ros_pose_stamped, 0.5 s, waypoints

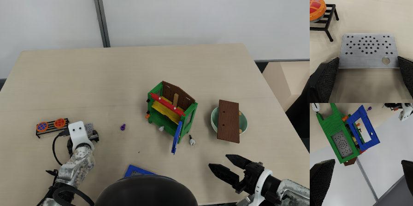R 225 -184 181, 66 65 -38, -48 75 46, 80. L 405 240 9, 82 29 -50, 34 -94 1, 72. Camera 19 2 671, 63 -3 -78, -2 -100 2
right_pose: {position: {x: 0.2252, y: -0.1843, z: 0.1813}, orientation: {x: -0.110, y: 0.824, z: 0.336, w: 0.442}}
right_gripper: {position: 0.0802}
left_pose: {position: {x: 0.4050, y: 0.2404, z: 0.0089}, orientation: {x: -0.853, y: -0.149, z: -0.493, w: 0.083}}
left_gripper: {position: 0.0718}

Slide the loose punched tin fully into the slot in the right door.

right_pose: {position: {x: 0.2252, y: -0.1843, z: 0.1816}, orientation: {x: -0.110, y: 0.824, z: 0.337, w: 0.443}}
right_gripper: {position: 0.0806}
left_pose: {position: {x: 0.4024, y: 0.2341, z: 0.0344}, orientation: {x: -0.858, y: -0.151, z: -0.489, w: 0.045}}
left_gripper: {position: 0.0307}
